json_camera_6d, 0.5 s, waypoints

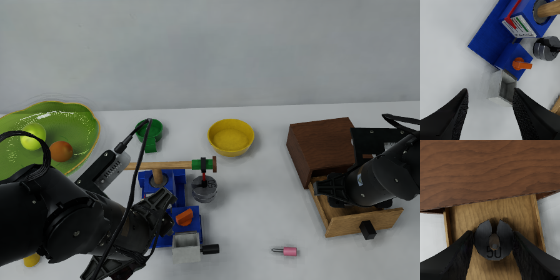R 240 97 615, 3 32 95, 100 0 -3, 44. L -82 143 488, 23 38 90, 66 -74 14, 49. Camera 540, -3 -69 -72
{"right": {"position": [0.240, 0.097, 0.615], "rotation": [0.012, -0.948, 0.317, 1.000, 0.002, -0.031], "gripper": 0.044}, "left": {"position": [-0.082, 0.143, 0.488], "rotation": [-0.716, -0.556, 0.422, 0.659, -0.739, 0.143], "gripper": 0.049}}

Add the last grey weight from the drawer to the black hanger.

{"right": {"position": [0.239, 0.074, 0.590], "rotation": [0.010, -0.949, 0.316, 1.000, 0.000, -0.030], "gripper": 0.039}, "left": {"position": [-0.082, 0.143, 0.487], "rotation": [-0.717, -0.554, 0.423, 0.657, -0.740, 0.144], "gripper": 0.050}}
